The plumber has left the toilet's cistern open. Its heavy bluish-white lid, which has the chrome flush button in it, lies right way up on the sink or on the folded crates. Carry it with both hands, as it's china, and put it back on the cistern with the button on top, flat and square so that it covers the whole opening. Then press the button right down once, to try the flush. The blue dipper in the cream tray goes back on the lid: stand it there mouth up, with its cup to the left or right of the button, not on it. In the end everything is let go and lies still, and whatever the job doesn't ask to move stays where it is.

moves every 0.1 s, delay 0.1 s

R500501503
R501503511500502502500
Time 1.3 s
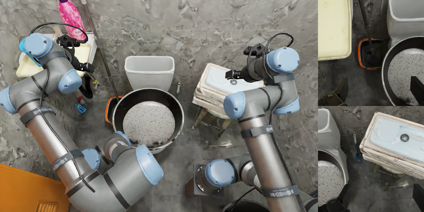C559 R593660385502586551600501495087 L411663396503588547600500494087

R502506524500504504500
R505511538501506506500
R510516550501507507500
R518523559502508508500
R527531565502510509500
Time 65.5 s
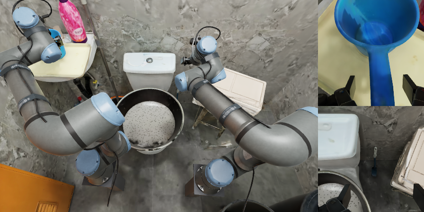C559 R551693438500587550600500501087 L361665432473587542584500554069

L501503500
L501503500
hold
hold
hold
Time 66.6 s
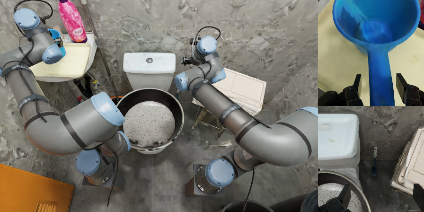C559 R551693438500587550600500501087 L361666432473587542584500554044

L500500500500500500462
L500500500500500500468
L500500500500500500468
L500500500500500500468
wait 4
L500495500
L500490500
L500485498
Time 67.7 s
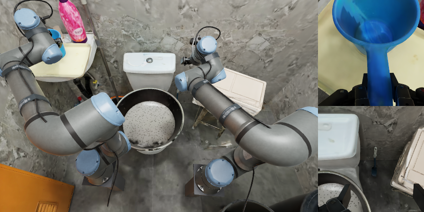C559 R551693438499587550600500501087 L361666432473587542584500554032

L500485497
L500486494
L499487492
L499487491
L499487491
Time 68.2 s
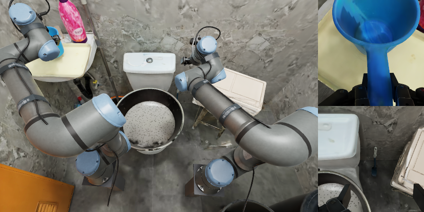C559 R551693438499587550600500501087 L362660430473587542584500554032

L500488491
L500488491
L500488491
L499487491
L499492494
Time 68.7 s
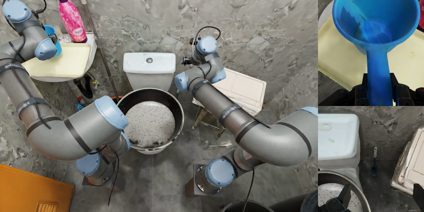C559 R551693438499587550600500501087 L362656426473587542584500554032

L499495497
hold
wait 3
L517498501500502500490
L560495499500509500490
L614494491500519500490
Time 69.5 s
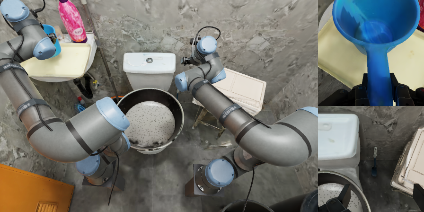C559 R551693438499587550600500501087 L365653425474587543585500553032

L650495475500526500490
L603498478500518500490
L596500468500517500490
L583503463499516500490
L587503459500518500490
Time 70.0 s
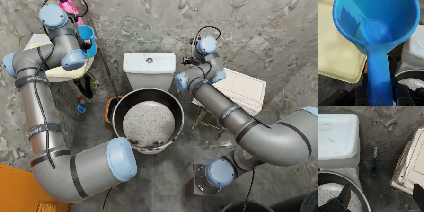C559 R551693438499587550600500501087 L414652415488587549597500526032

L538502479500508501490
L509501495
hold
hold
hold
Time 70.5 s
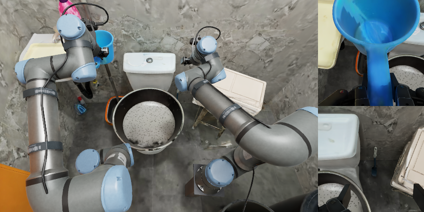C559 R551693438499587550600500501087 L430652407492587550599500515032

hold
L502504508500501500490
L507516529500502500490
L517534557500504499490
L530555579499506499490
L544571586499507500490
L555582582499507500490
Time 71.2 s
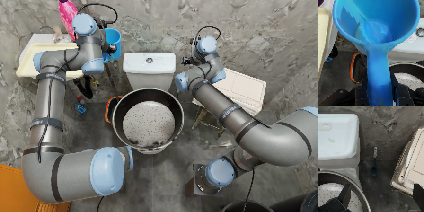C559 R551693438499587550600500501087 L437665428496586550600500509032

L560585568500506500490
L554575549500506500490
L538552528500504500490
L518525511
L505508502
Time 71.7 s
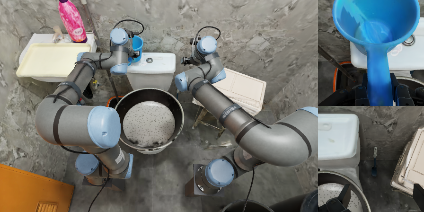C559 R551693438499587550600500501087 L458695453500586551600500501032

L501502499
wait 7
L500503501
L500506501
L500506501
L499505501
L499505501
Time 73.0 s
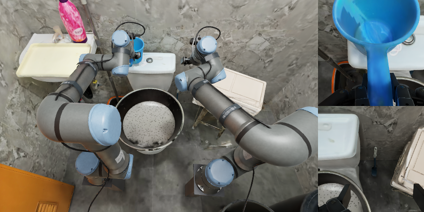C559 R551693438499587550600500501087 L459698453500586550600500501031

L499506501
L500506502
L500505502
L500505502
L499504501
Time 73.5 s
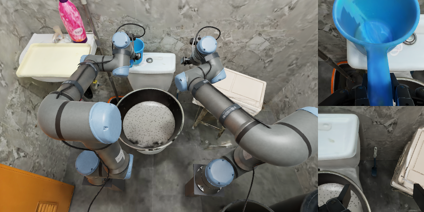C559 R551693438499587550600500501087 L459700454500586550600500501031

L499504501
L499503500
L500503501
L500503501
L500503501
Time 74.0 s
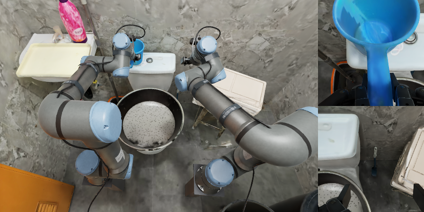C559 R551693438499587550600500501087 L459702454500586550600500501031

L499502501
hold
L499502501
L500502500
L500503501
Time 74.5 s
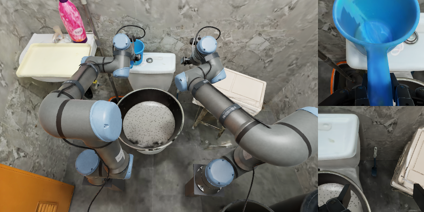C559 R551693438499587550600500501087 L459703455500586550600500501031

L500502501
L499503501
L499502500
L500502500
L500501501
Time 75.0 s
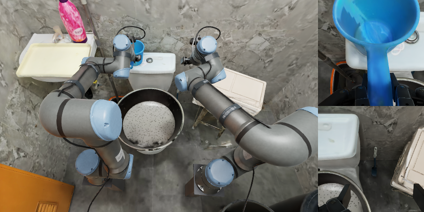C559 R551693438499587550600500501087 L459704455500586550600500501031

hold
hold
hold
hold
L500499500500500500540
L500499500500500500540
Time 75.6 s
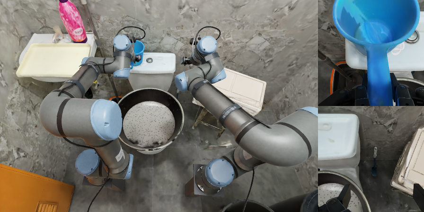C559 R551693438499587550600500501087 L459705455500587550600500501031

L500499500500500500540
L500499500500500500540
L500500500500500500535
L500500500500500500523
L500500500500500500512
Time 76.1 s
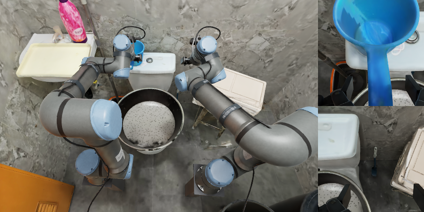C559 R551693438499587550600500501087 L459704455500587550600500501081

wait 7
L500495497
L500490494
L500485492
L500485492
L500485492
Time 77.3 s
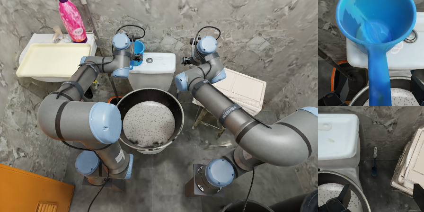C559 R551693438499587550600500501087 L459701453500587550600500501087

L500486492
L500485492
L500485492
L501485492
L501486493
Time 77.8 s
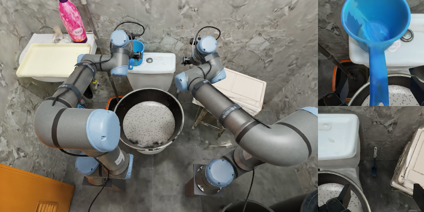C559 R551693438499587550600500501087 L459694449500587550600500501087

L501486492
L500486492
L500485492
L500485492
L500490495
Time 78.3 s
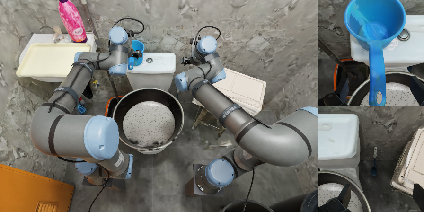C559 R551693438499587550600500501087 L459688446500587550600500501087

L500496498
hold
hold
hold
hold
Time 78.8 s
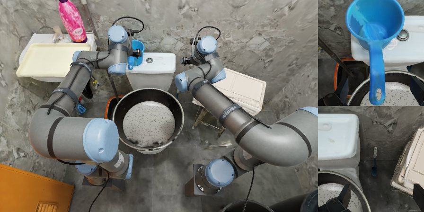C559 R551693438500587550600500501087 L459686445500587550600500501087

hold
hold
hold
hold
hold
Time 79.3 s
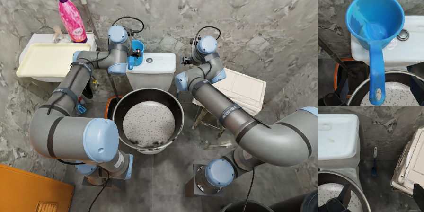C559 R551693438500587550600500501087 L459686445500587550600500501087

hold
hold
hold
hold
hold
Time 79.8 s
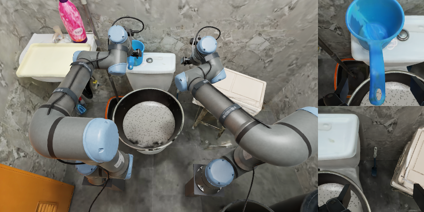C559 R551693438500587550600500501087 L459686445500587550600500501087

done
